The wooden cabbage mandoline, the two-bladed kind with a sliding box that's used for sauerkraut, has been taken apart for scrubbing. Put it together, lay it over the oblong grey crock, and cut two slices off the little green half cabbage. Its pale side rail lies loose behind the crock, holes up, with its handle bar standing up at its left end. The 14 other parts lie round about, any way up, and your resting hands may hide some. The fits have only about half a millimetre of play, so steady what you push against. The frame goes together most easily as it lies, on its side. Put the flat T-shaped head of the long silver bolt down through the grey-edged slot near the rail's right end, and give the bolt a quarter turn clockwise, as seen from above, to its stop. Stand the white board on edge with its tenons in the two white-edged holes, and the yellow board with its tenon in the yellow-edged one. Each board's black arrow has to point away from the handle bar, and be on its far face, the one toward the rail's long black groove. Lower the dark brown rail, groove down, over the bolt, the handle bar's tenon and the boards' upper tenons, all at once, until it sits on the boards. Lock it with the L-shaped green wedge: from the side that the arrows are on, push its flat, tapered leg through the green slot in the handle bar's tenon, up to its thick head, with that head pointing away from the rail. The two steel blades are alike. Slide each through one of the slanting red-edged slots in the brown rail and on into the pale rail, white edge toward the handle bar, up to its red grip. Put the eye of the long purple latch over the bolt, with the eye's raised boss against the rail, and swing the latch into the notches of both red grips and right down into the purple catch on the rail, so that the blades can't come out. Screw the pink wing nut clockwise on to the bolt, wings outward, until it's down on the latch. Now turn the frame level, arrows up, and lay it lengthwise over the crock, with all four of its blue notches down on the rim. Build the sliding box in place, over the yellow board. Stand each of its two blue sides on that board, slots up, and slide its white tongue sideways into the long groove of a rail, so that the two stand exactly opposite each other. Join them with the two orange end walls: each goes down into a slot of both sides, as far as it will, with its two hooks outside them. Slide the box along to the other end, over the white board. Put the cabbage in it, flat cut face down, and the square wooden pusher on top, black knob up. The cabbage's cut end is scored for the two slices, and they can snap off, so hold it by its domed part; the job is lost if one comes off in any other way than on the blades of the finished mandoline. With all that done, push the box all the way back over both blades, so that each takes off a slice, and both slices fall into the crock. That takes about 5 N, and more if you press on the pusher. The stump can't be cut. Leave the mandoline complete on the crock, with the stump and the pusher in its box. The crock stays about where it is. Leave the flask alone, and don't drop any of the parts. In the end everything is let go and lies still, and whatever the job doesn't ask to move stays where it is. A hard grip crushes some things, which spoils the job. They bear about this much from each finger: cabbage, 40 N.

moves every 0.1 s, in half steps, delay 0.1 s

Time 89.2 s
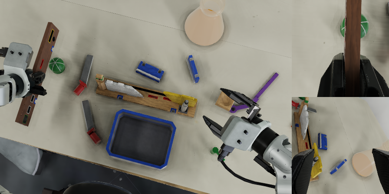C575 R531675294434536566543447573061e563668220 L439715322534582545593477471010e413677262

R445500518520456453500 L619424464510556461491e495472507
R445500518521454455500 L612430468510552463491
R445502518521454455500 L611436464508552463491
R445504520520454453500 L609434464509552465491
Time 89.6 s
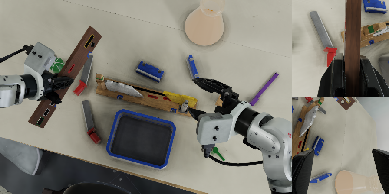C575 R521672298429546552503428569061e562667232 L460704315565569531571459442010e414674264

R443504521520454453500 L617432462508556463491
R443504522522454452500 L622428459508558461491
R443506522521458455500 L616432461508554461491
R445508522519460457500 L605438463506550464491
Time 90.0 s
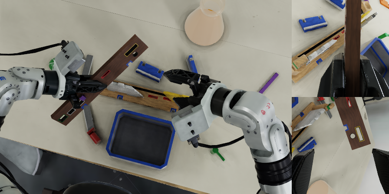C575 R510671302430560540464423552061e557665246 L481692308586551507537450422010e419674270

R455512520515468466500 L580448474504536472491
R463516516511476473500 L560454485504526481491
R477512509505488485500 L531472493504512489491
R487504505503494493500e495486507 L514482499503506493491
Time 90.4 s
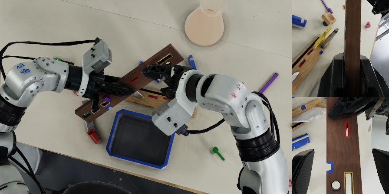C575 R502672305436569533441428537061e551663255 L495685303592538488511447416010e426675275

R492498502e500486500 L504486501
R492494500 L504486501
R491492498 L504484501
R494492499 L505484503
